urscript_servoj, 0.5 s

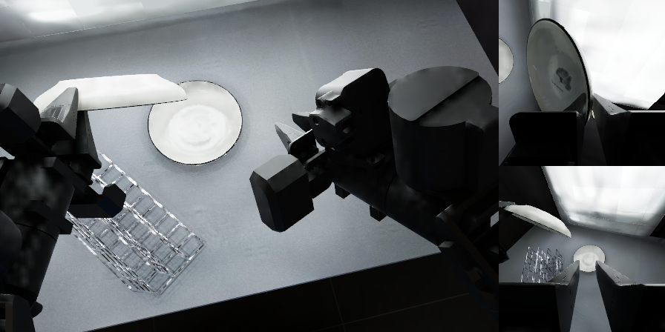R joints 22 74 89 -46 -6 6, 339 -90 350, 74 41 -52, 41 -90 -14, 19. L joints -17 73 71 -7 2 -105, 407 122 367, 94 -31 -17, 23 19 95, 5. Camera 155 -1 753, 35 -8 -93, -22 -98 0
servoj([0.3901, 1.2956, 1.5498, -0.8052, -0.0965, 0.1063]) # right
rq_move(198) # right
servoj([-0.2907, 1.2685, 1.2340, -0.1306, 0.0309, -1.8252]) # left
rq_move(239) # left

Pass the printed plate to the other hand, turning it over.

servoj([0.3828, 1.3035, 1.5663, -0.8377, -0.0955, 0.2290]) # right
rq_move(197) # right
servoj([-0.2760, 1.2798, 1.2603, -0.1404, 0.0217, -1.7028]) # left
rq_move(255) # left
